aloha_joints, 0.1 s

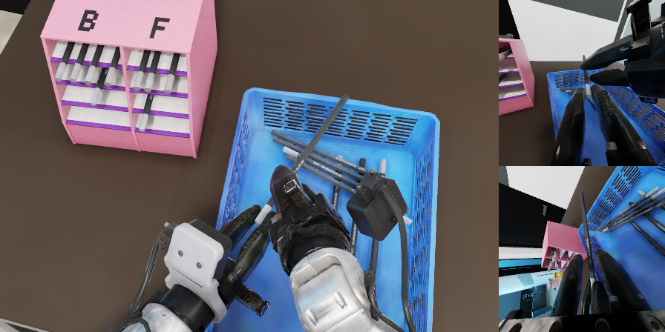R joints -30 2 25 -12 84 18 -61, 347 41 157, 76 40 -51, -15 -66 -74, 19. L joints 6 23 -19 -34 -26 23 15, 306 62 146, 94 -31 -11, -29 -94 18, 7. Camera 77 0 730, 43 14 -89, 30 -95 0
[0.097, 0.407, -0.338, -0.591, -0.447, 0.397, 0.268, 0.10, -0.518, 0.042, 0.439, -0.202, 1.457, 0.311, -1.073, 0.26]

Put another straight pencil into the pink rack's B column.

[0.236, 0.468, -0.295, -0.647, -0.430, 0.314, 0.256, 0.00, -0.503, -0.010, 0.417, -0.308, 1.517, 0.359, -1.160, 0.27]
